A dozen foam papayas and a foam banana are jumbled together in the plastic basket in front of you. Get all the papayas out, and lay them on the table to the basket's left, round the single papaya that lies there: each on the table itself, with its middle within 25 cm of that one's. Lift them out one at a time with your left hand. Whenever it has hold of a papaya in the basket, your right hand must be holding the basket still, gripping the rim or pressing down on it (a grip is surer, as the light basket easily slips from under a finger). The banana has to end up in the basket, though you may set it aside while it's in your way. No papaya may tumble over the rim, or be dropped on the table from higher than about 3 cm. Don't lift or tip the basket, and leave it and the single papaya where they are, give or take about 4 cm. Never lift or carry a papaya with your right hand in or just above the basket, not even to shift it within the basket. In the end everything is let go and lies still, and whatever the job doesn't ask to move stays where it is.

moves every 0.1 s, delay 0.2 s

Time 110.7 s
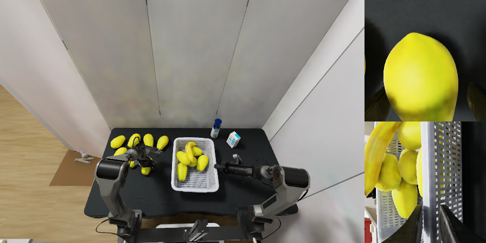C550 R552723352422551536555584499014 L449738359503599511596500473079

L529444499501507497507
L543444501501510495507
L554448502501511493500
L560452502500512492500
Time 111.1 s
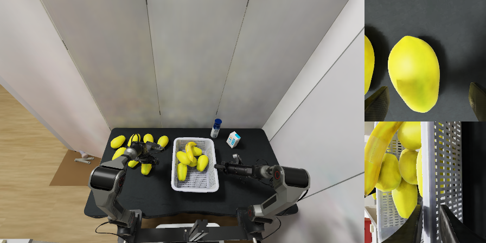C550 R552723352422551536555584499014 L455723360505599512594499466086

L562454502499512491500
L563454502499511491500
L562458501498511491500
L560460500498511491500
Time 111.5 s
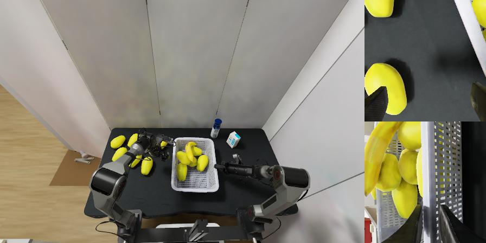C550 R552723352422551536555584499014 L477706363517598513587491452086

L553468500497510492500
L548475499497509493500
L544480499497509494500
L545489499497510494500
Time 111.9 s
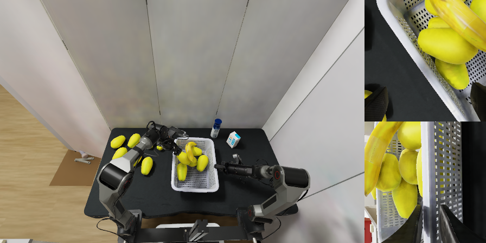C550 R552723352422551536555584499014 L492697366525596511581485444086

L546496499497511494500
L546501499497512494500
L542506499497512494500
L536508498498510495500
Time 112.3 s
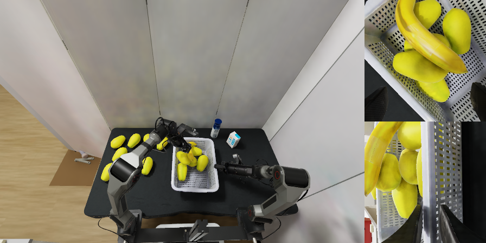C550 R552723352422551536555584499014 L508697368532595505573479435086

L530508497498509495500
L526505498499507496500
L523502500500506496500
L520500500501505496500
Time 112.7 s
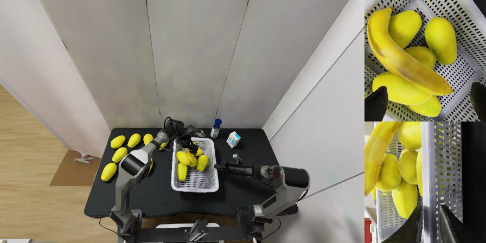C550 R552723352422551536555584499014 L516701368535594500567475430086

L517499499501504496500
L515498499501503496500
L515497500500503496500
L515497500500503496500
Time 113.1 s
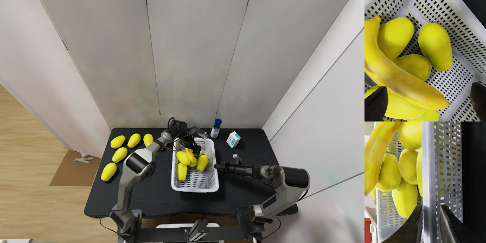C550 R552723352422551536555584499014 L520703369536593499564474428086

L515498500501503496500
L512497498501503497500
L510495498501503497500
L508494499500502497500
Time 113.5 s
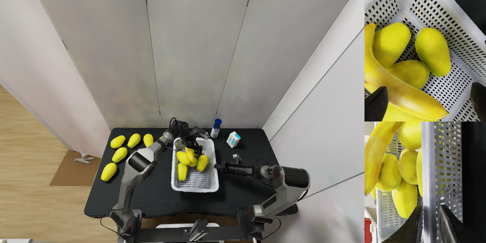C550 R552723352422551536555584499014 L522705369537593498563473427086

L507493499
L506494498
L505494498
L504495498
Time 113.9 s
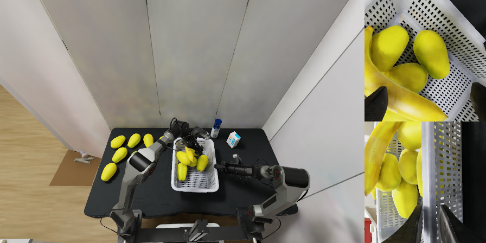C550 R552723352422551536555584499014 L523704369538592498562472427086

L503496498
L501498497
L500499498
hold
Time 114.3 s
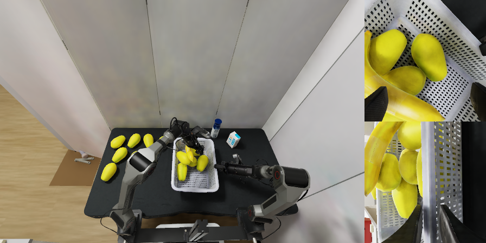C550 R552723352422551536555584499014 L524703369540592498561472426086

hold
hold
hold
hold
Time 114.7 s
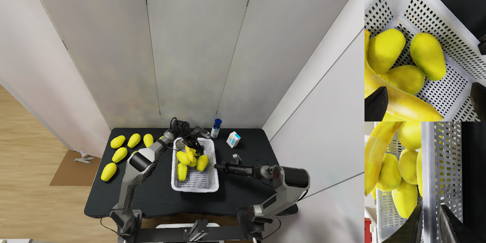C550 R552723352422551536555584499014 L524703369540592497561471426086

L496501503498494501468
L493502507496488502468
L489502510494481503481
L485503513493476505500
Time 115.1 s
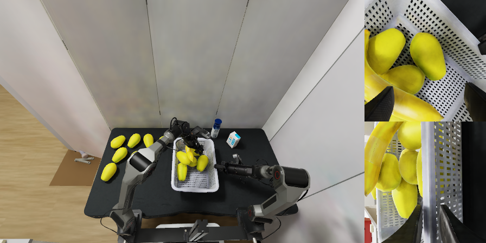C550 R552723352422551536555584499014 L524703369540592497563470429057

L482505515492474505500
L481506517492474505500
L481507517492474505500
L481507516493474505500
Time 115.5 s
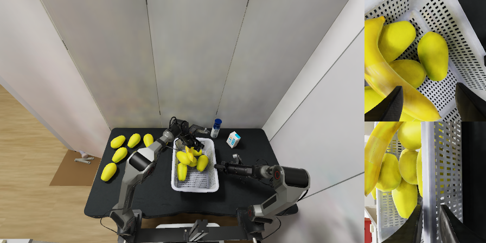C550 R552723352422551536555584499014 L520703372537593499580468449054

L481509515493474506500
L482510515493474506500
L484516515492474506500
L485522515492475506500
